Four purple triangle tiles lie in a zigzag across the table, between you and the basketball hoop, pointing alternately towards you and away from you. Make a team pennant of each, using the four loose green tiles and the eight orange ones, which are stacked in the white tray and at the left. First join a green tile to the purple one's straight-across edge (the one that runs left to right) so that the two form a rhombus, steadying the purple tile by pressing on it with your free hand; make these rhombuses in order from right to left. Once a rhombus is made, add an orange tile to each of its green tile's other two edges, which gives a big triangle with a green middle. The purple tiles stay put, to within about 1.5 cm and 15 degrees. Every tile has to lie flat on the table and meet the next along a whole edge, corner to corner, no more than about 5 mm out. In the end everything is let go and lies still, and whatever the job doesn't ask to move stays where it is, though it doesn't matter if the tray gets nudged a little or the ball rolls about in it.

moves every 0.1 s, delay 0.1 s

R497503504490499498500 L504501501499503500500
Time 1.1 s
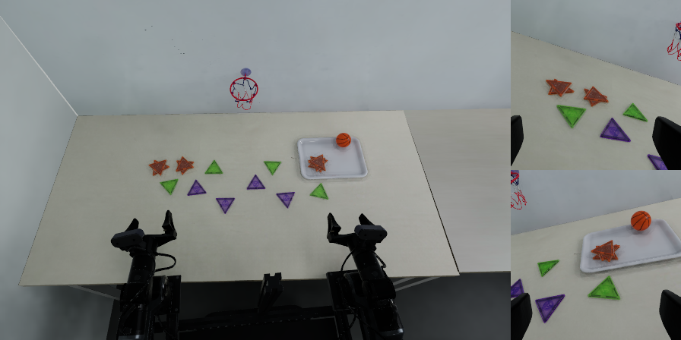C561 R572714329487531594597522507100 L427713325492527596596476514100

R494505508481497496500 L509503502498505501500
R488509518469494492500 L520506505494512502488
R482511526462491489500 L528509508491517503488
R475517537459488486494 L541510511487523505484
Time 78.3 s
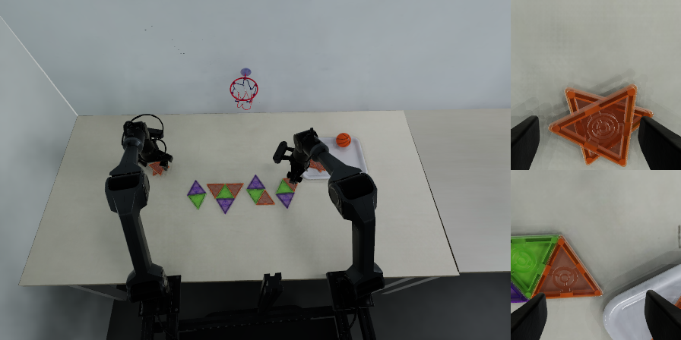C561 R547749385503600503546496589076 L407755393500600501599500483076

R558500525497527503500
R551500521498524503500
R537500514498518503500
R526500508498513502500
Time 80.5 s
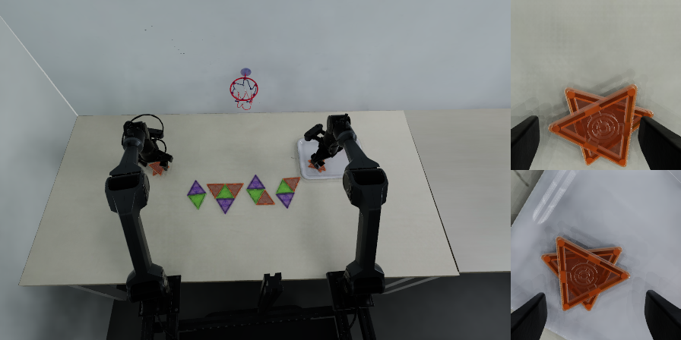C561 R570749397500600500576500565076 L407755393500600501599500483070

R495509505 L500500500500500500483
R493514507 L500500500500500500488
R492517508 L500497499500500500494
R493517508501498500500 L500493499500500500494
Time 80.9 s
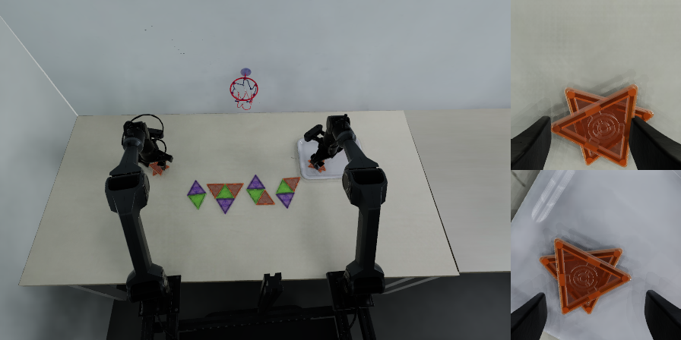C561 R570751397500600499576500565076 L407755393500600501599500483059

R493512508 L502487497501502500494
R494507507 L504482495502503500504
R494504506 L512481484502512501500
R495503505 L520484475501520501500
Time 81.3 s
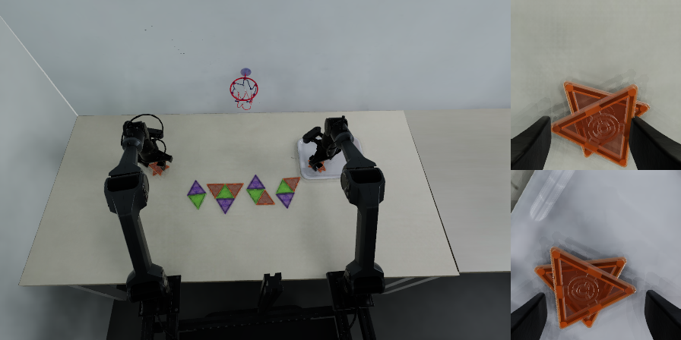C561 R569754398501600499576500565076 L408753391500600501598500481059

R495503505 L532490463501532502500
R495503505 L539494456501540503500
R496503504 L544496450503548503500
R497502503 L547496448504552503500
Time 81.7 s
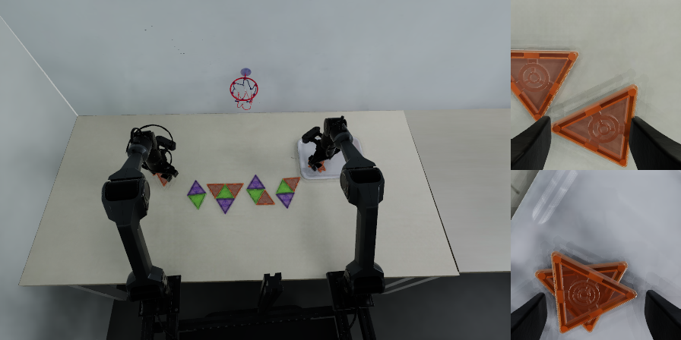C561 R568754398500600500576500565076 L418751378499600500586501450059

R499500502 L545498449506553503500
L544500452507553503500
L536504461507546503500
L530507468507539502500
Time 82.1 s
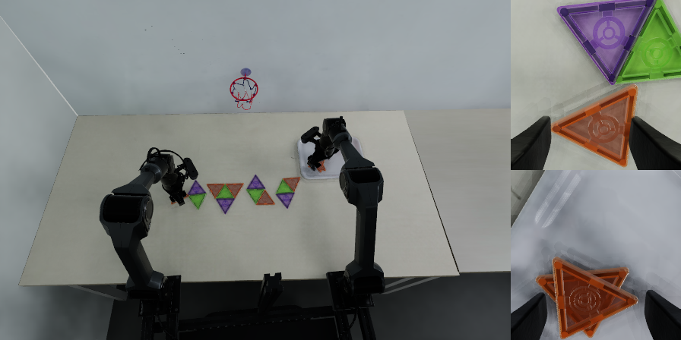C561 R568755399500600500576500565076 L434751360498600505544505410059

L519509482505524501500
L511510492504514500500
L507507500503506500500
L506506502502502500500
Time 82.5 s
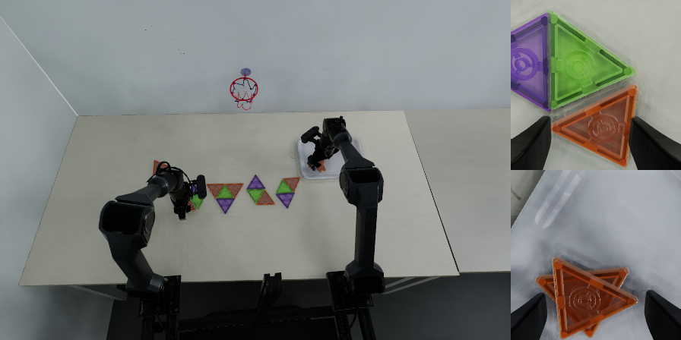C561 R568755399500600500576499565076 L440754354499600510518510402059

L506504501
L505504500
L503502499
L502502499
